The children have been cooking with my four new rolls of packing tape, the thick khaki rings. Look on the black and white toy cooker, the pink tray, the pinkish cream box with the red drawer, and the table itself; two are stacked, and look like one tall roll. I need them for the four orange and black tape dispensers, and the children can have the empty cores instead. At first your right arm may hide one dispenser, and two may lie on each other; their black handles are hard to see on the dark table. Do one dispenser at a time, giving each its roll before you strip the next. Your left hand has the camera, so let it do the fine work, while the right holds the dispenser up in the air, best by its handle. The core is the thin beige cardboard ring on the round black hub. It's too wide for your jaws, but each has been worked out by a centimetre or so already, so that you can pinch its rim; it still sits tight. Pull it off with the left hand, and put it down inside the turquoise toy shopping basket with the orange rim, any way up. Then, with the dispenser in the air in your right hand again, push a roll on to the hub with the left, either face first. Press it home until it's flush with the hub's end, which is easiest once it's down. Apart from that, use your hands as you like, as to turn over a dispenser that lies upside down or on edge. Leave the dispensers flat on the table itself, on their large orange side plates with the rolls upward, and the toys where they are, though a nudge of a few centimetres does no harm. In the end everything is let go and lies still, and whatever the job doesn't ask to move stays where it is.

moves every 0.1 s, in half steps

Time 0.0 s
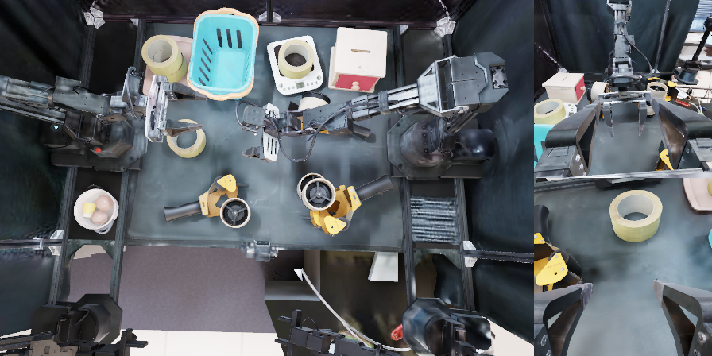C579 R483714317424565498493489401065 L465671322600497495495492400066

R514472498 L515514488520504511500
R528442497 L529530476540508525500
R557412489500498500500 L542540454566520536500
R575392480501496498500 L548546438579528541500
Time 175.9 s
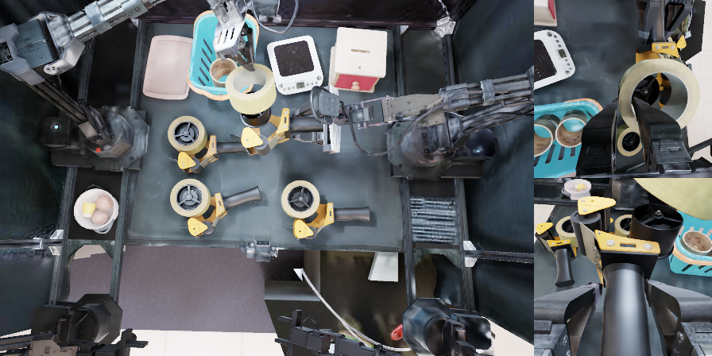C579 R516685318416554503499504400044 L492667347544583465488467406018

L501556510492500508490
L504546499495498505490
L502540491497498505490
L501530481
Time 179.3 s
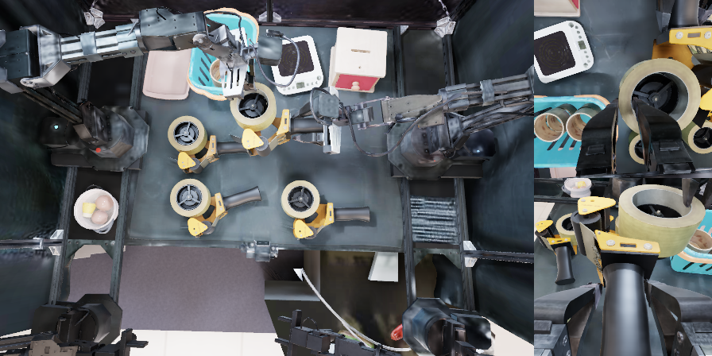C579 R516686318416555503499504400044 L493679341542591499496500400018

R500494500 L501510496508500500490
R500496500 L500508500494504500490
R500496500 L499506502490502501490
R501496502 L497506503492500502490
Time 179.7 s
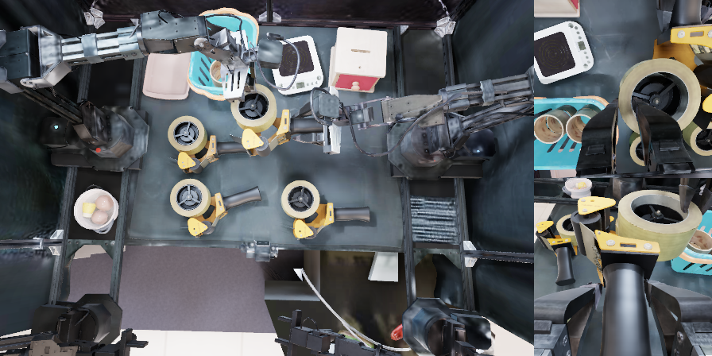C579 R516686317416555502500504400044 L493680341543590498495500400018

L496504501
hold
hold
L498502501498500501514
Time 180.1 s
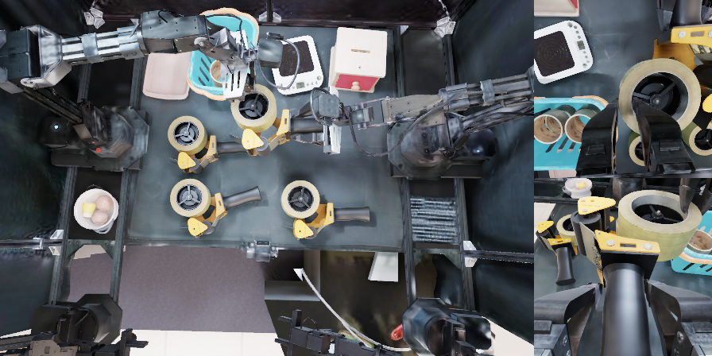C579 R516686317416555502500504400044 L493680341542590498496499400018

L498502501498500501512
L499502502500500500510
L498504507
L499502504
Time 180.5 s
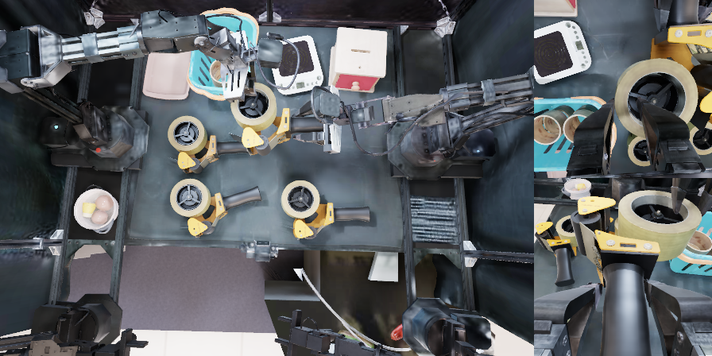C579 R516685318416554503499504400044 L493680340543590497495498400028

L499502504
L497472503
R499502496 L495444505502500499500
L495430503
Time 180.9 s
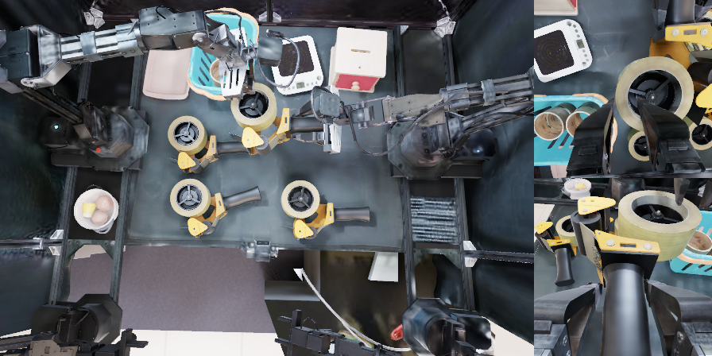C579 R516685318416554503499504400044 L492676341541591497495499400028

R499504498 L497430503
R516532500497498497490 L497452503
R533566506495498495490 L499468504
R565608520496502491490 L501478504501496496500
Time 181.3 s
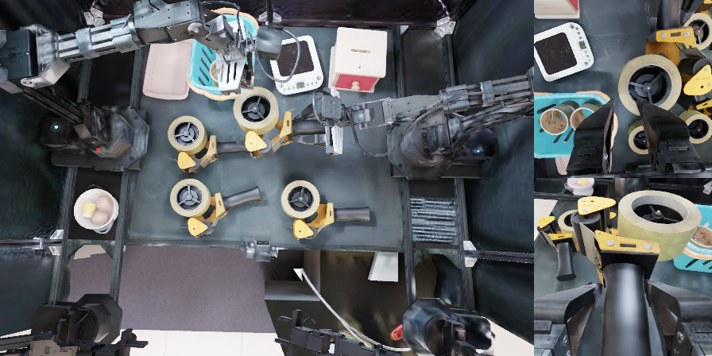C579 R519691318417555501501503400044 L491671340541591497494499400028

R588636537495508489490 L503482505501496496500
R597634545499514490490 L503482503500498494500
R590616542500514492490 L503482503
R562578529500516494490 L502486501
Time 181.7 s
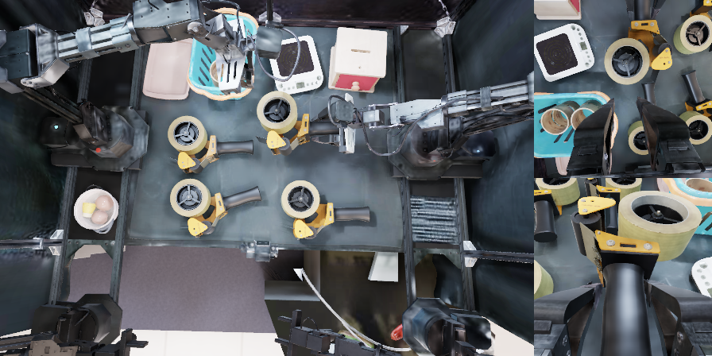C579 R533710325419558505497505400044 L492670341541591497494499400028

R540572518499514496490 L501486502
R529580509497512495490 L501490502
R523584502497506495490 L501496502
R518576497498500494490
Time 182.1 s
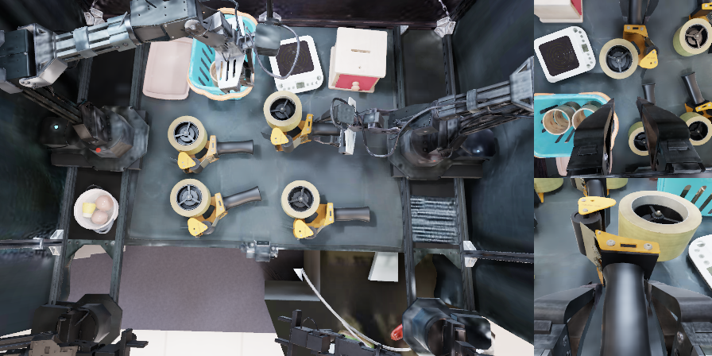C579 R535720327419558510491504400044 L492669341543590497495500400028

R515566494498498494490
R515560496500498494490
R518554497500500494490 L517526502500496506508
R520552499498500494490 L537550500499492513508
